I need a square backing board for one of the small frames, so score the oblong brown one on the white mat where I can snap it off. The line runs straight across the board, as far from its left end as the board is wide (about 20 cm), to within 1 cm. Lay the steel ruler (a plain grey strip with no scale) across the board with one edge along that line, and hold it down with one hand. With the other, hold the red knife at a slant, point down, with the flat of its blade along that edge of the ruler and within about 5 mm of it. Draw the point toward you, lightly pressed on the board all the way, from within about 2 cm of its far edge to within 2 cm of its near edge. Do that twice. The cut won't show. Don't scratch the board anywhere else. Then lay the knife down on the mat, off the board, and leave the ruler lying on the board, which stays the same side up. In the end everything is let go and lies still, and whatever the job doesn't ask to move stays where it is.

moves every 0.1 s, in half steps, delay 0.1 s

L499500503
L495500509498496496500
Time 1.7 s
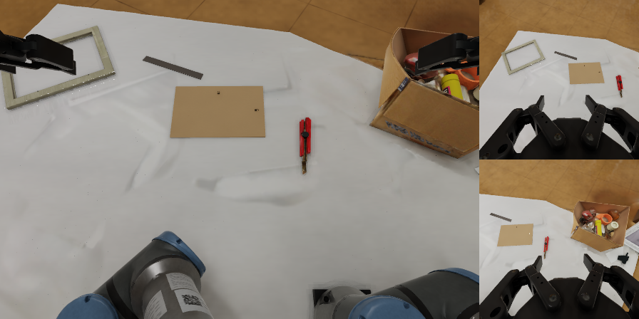C565 R583582323502587549600499498087 L428583325501587549600500498087

L489500523496492493500
L485498537493486490500
L480500550491484487500
L477504562488480486500
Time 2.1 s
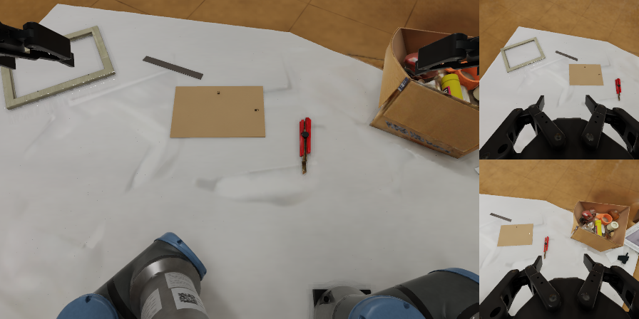C565 R583582323502587549600499498087 L425583330503589546600494505087

L474512578487476482500
L475520590485472483500
L477528603484468481500
L480540614482466482500
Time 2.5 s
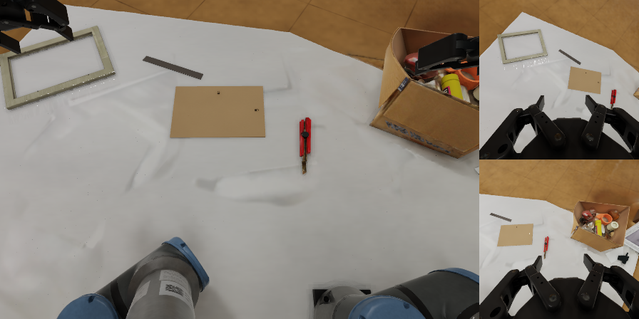C565 R583582323502587549600499498087 L420587348506593537595484525087

L486554625480464483500
L494568632479462484500
L504584639480462486500
L514596642479460488500
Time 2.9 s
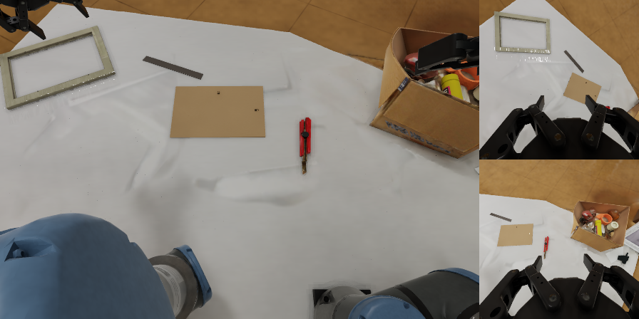C565 R583582323502587549600499498087 L419598369508596528586479547087

L525610641478460491500
L535622639479460493500
L543634633479462494500
L553642621481462498500
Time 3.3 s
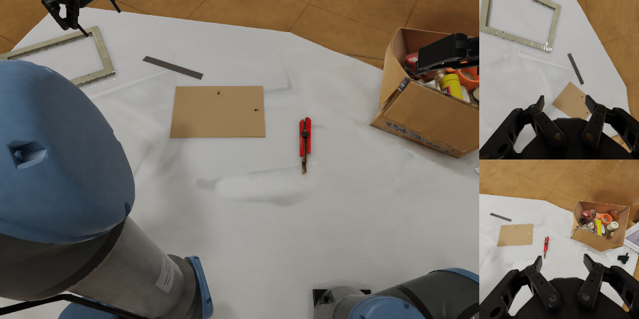C565 R583582323502587549600499498087 L425619394508598516571483569087

L559644611482464500500
L566644599483464502500
L567642587486468503500
L567634572487470504500
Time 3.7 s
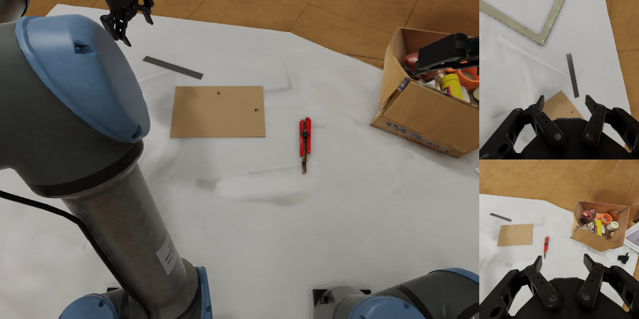C565 R583582323502587549600499498087 L436645412504600507553492584087

L560624558489476505500
L554608547491478504500
L546590535493482504500
L537568524495486503500
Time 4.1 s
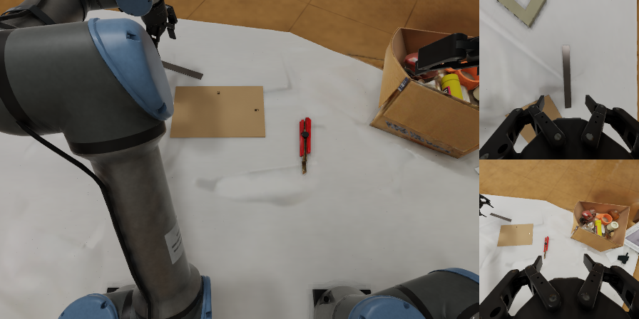C565 R583582323502587549600499498087 L447667422501600501539499592087

L522542514496494502500
L510520506
L502504504
hold
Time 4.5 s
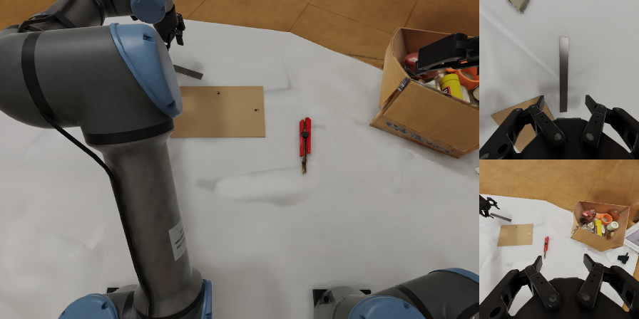C565 R583582323502587549600499498087 L449671423500600499538500593087

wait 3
R499502503499504503500
R496506506497508504500
R494510510495512507500
R491514513495514507500
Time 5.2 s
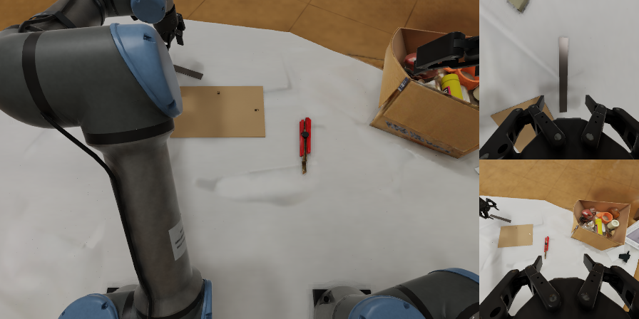C565 R582583324502588547600502493087 L449671423500600499538500593087

R490518516492518511500
R489520519492522511500
R486524522488526512500
R485526523488530512500
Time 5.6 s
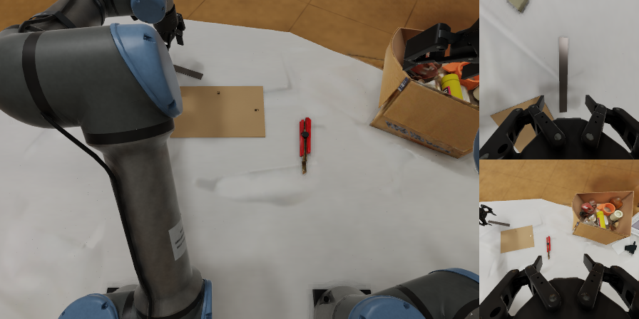C565 R580587328502591541597508479087 L449671423500600499538500592087

R483530524487534515500
R481534525487538515500
R480538528486540516500
R481540529483544515500
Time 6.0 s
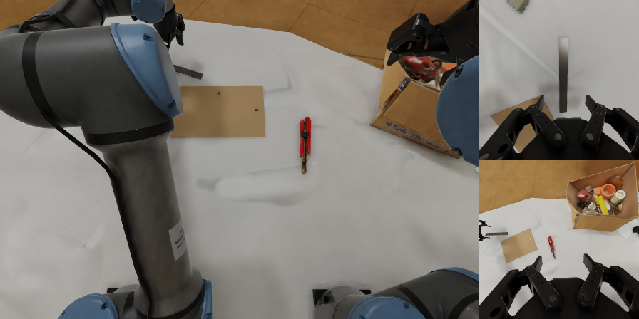C565 R577592332502594534590513459087 L449671423500600499538500592087

R479544530483546515500
R479546530482550513500
R477550531482550513500
R477552529481552511500
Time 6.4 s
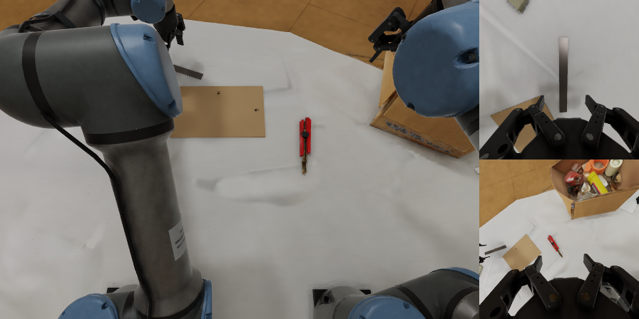C565 R574601337502597523572515432087 L449671423500600499538500592087

R477556529480556510500
R478558528481558507500
R477560529481560507500
R477564527480560505500
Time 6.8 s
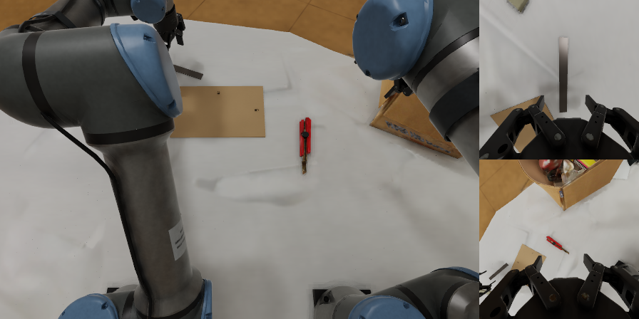C565 R569613343503600509538507408087 L449671423500600499538500592087

R477566527479562503500
R479568526480562501500
R478568524481562498500
R479570521480562496500
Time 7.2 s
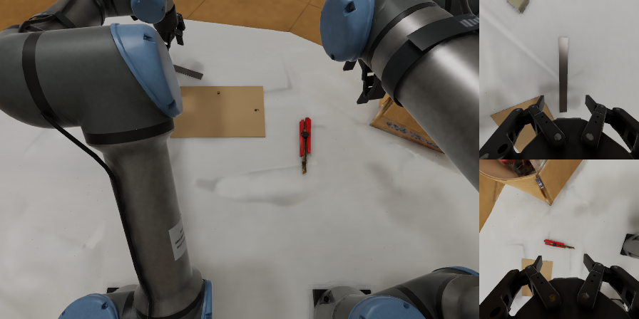C565 R566624347503600497505497400087 L449671423500600499538500592087

R480570519479562494500
R480572519480562492500
R481572516481562489500
R482572513480560487500
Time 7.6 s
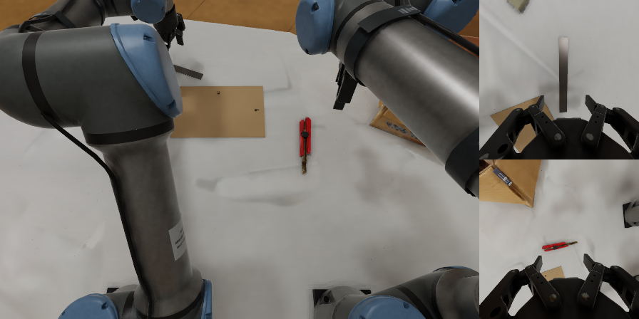C565 R562636350504599483466486407087 L449671423500600499538500592087

R483572511480558487500
R485570510481556485500
R486568507483556484500
R487566506484554481500
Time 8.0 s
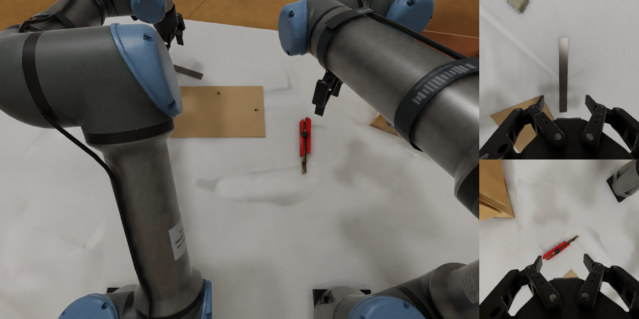C565 R559651352504595469431481431087 L449671423500600499538500592087

R488564503485550483500
R490562503486546480500
R489560501487544482500
R491556500486542480500
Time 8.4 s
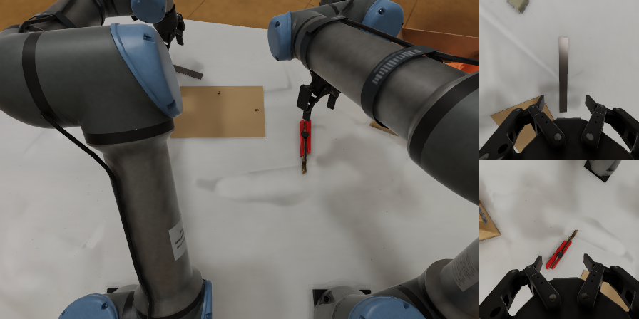C565 R557661352505592460413484453087 L449671423500600499538500592087

R490552498487538482500
R494548496489534481500
R494544496490532485500
R494540496491528487500
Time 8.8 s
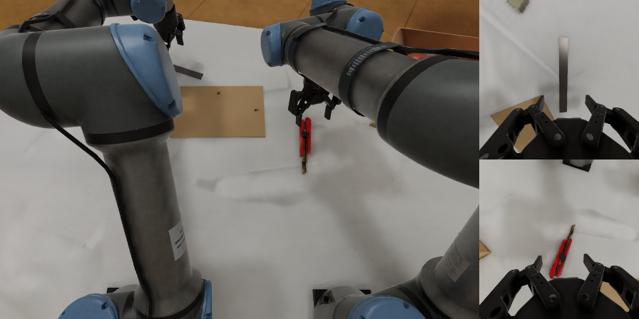C565 R556670352505588452403493477087 L449671423500600499538500592087

R495534498492524488500
R496528497494520487500
R497522499495516489500
R498516496496510493500
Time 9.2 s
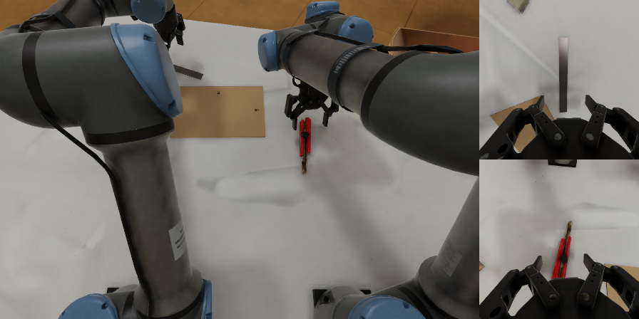C565 R555675351505585448401499488087 L449671423500600499538500592087

R499510498498506496500
R499504498
hold
hold
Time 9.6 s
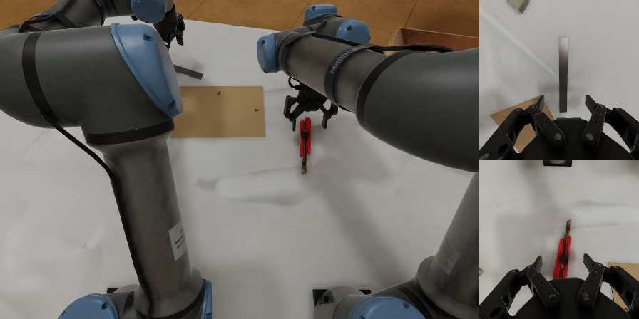C565 R555676351505585448400500491087 L449671423500600499538500592087

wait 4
R499506498500504500493 L496510502500500500490
R497512495500510500493 L491522504500500500490
R498516492500514500486 L487530506500500500482
R498514492500514500493 L483532506500498500491
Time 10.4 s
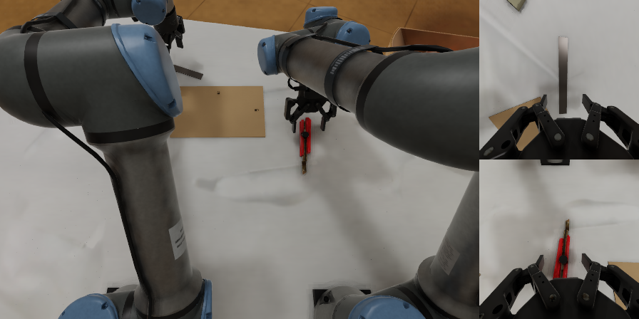C565 R555678350502585447400500495081 L448674424500600499538500592076

R498514492500514500486 L485530505500498500482
R498514492500514500493 L485530505500500500490
R500514491500514500486 L484530503500500500481
R498514492500514500492 L484532503500500500490
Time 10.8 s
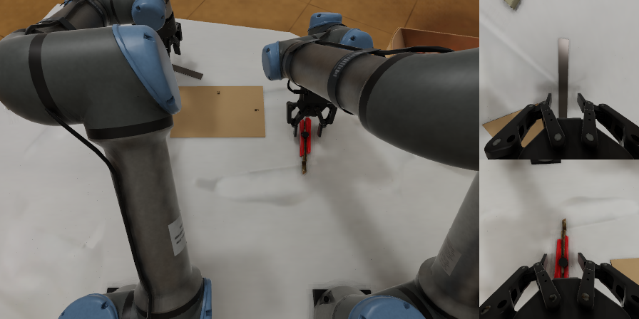C565 R554680349498585447400500504067 L446679425500600500538500592058

R498514492500514500486 L484532503500500500480
R498514492500514500492 L485532505500500500490
R500514496500508500493 L488524503500500500492
R501514497 L494520501
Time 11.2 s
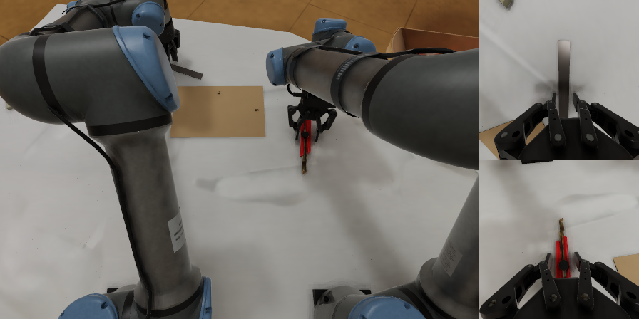C565 R554683347494585448401500512052 L443684426500600499538500593038

R500512500 L498510501
R502508499 L497510499
R500504500 L497504499
hold
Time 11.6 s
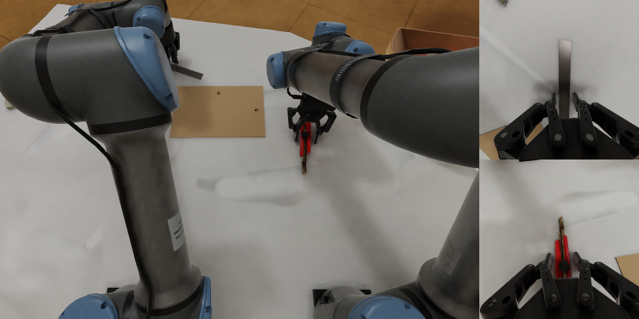C565 R554685347494585448401500512052 L443686426500600500538500593039

R500500500500500500460 L497502499500500500461
R501500502500500500460 L498502501500500500461
R501500502500500500460 L498500501500500500463
R500500500500500500464 L500500500500500500475
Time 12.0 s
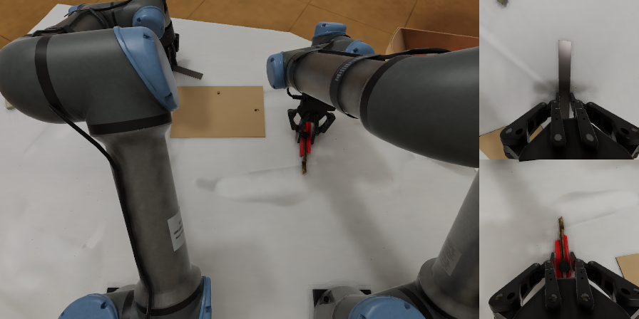C565 R554685347494585448401500512032 L443686426500600500538500593025

R500500500500500500468 L500500500500500500475
R500500500500500500468 L500500500500500500475
R500500500500500500468
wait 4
R500488500 L500492500
R500476500 L500484500
R500466500 L500474500
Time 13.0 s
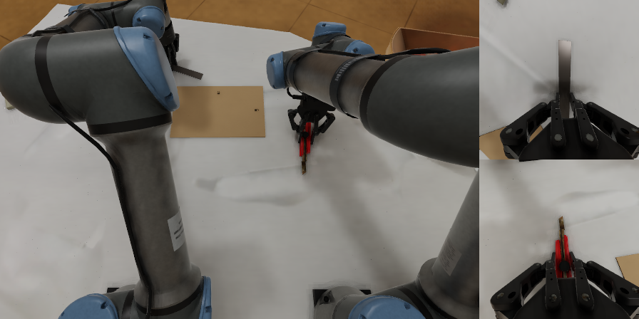C565 R554683347494585447401500512032 L443685425500600499538501593025

R501464502 L499468503
R501464502 L499466503
R499464503 L499468503
R499464503 L499468503
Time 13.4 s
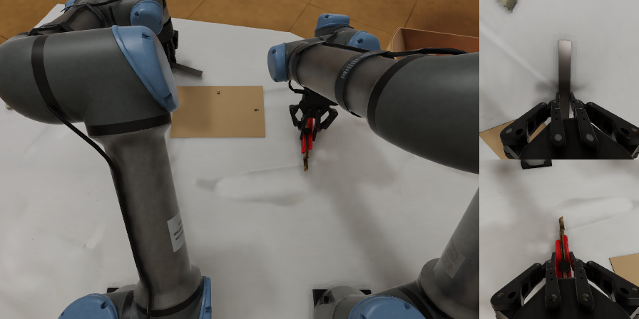C565 R554677347494585447401500512032 L443681425500600499538501593025

R499464503 L499468503
R501474502 L501476502
R500488500 L501484502
R500496500 L501492502
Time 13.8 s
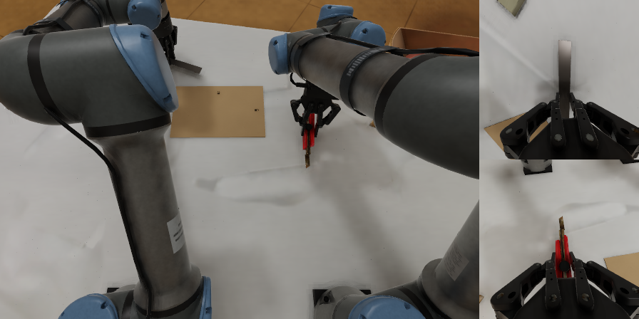C565 R554673347494585447401500512032 L443678425500600499538501593024

L501494502
L500496500
hold
hold
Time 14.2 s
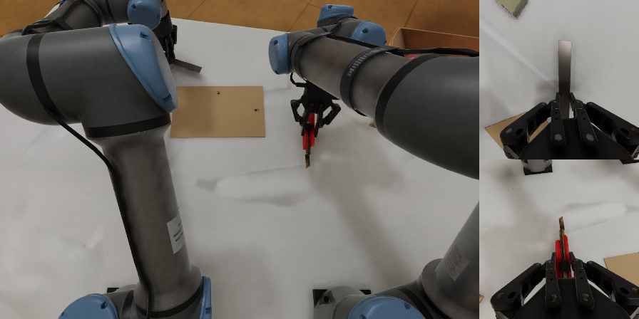C565 R554673347494585447401500512032 L443677426500600500538500593024

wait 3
L509500496500504500490
L532500484500516500490
L567498465500536500490
L599496443500554500490
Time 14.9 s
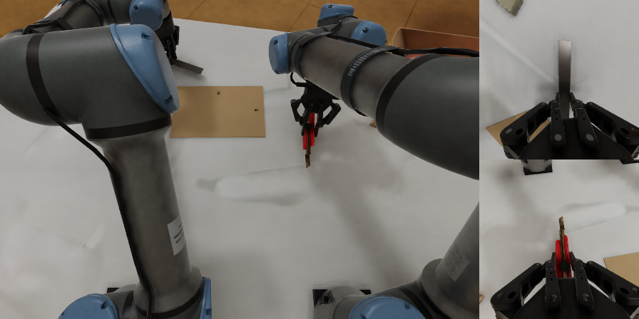C565 R554673347494585448401500512032 L450677422500600499550500586024

L622496422500568500490
L632498406500576500490
L638500390500584500490
L631502382500584500490
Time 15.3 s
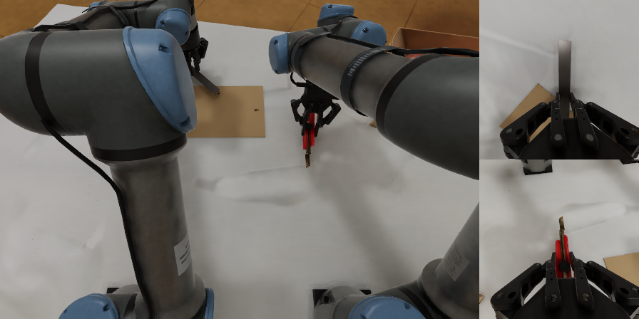C565 R554673347494585448401500512032 L474677404500600499585500553024

L622502377500582500490
L605504382500576500490
L586504393500566500490
L563504415502550499490
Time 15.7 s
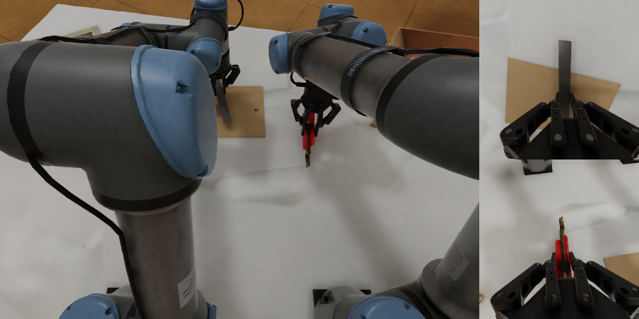C565 R554673347494585448401500512032 L491678385500600499599500514024

L539502447502532499490
L517500476500514500490
L506500495
hold
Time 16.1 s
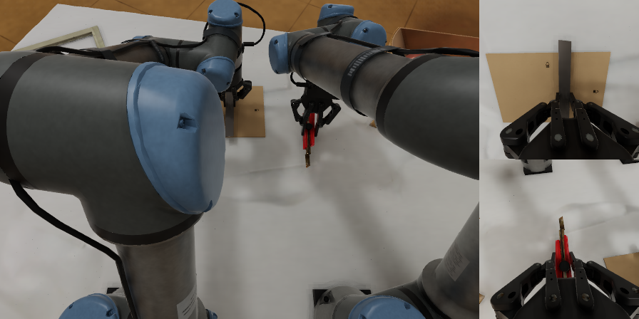C565 R554673347494585448401500512032 L496678379500600500600500500024

hold
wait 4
R499500507505494502490 L500512500
R497498513511490504490 L500522500
R495496522520480508490 L502530499
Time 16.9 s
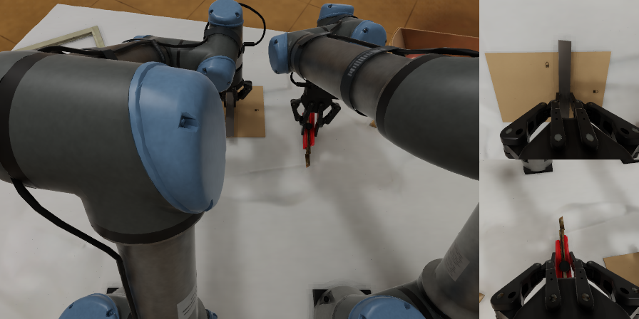C565 R554673349494586450400499509032 L496679379500600500600500500024

R494496525525474510490 L501532497
R494494529529470510490 L501526497
R494494529529470510490 L499520498
R494492529529470510490 L499512498
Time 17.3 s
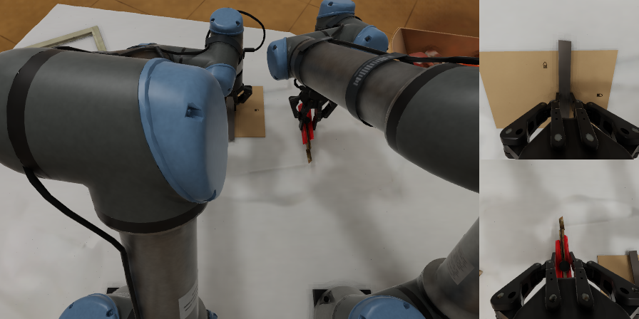C565 R553671354496593464401493492032 L496684379500600500600500500024

R492490529528470511490 L499510498
R491486527528472511490 L499506498
R490484525528472511490 L499504498
R491484522527474509490 L499502498500500500519
